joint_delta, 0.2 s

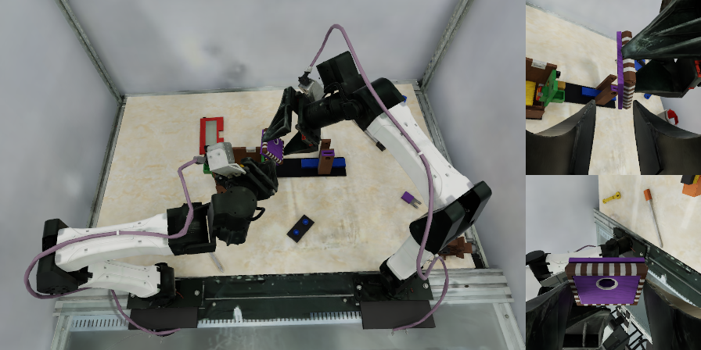R joints 32 92 106 -63 -36 49, 254 -9 349, 15 79 -59, 0 -60 -80, 68. L joints -81 64 61 -10 -67 -46, 200 22 343, 97 -22 -9, -14 -82 56, 35. Camera -194 7 963, 51 2 -86, -2 -100 -4

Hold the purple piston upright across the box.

R505488480544492500459 L508511498539520530499
